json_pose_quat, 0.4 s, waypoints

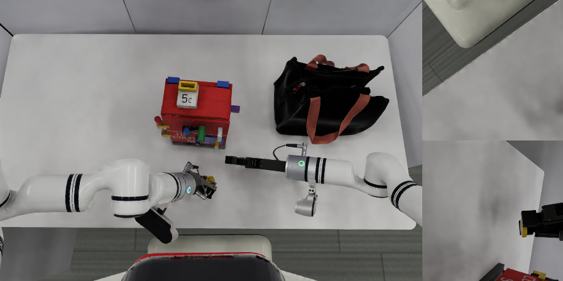R 297 -63 101, 20 91 -37, -17 40 90, 21. L 245 0 68, 15 -37 -92, 60 77 -21, 23. Camera 147 -11 866, 25 0 -97, -1 -100 0
{"right": {"position": [0.297, -0.063, 0.101], "rotation": [0.130, -0.018, 0.827, 0.546], "gripper": 0.021}, "left": {"position": [0.245, 0.000, 0.068], "rotation": [0.132, 0.299, 0.932, -0.157], "gripper": 0.023}}

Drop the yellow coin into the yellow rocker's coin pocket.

{"right": {"position": [0.295, -0.064, 0.100], "rotation": [0.128, -0.018, 0.828, 0.545], "gripper": 0.020}, "left": {"position": [0.249, 0.005, 0.072], "rotation": [0.144, 0.265, 0.938, -0.173], "gripper": 0.000}}
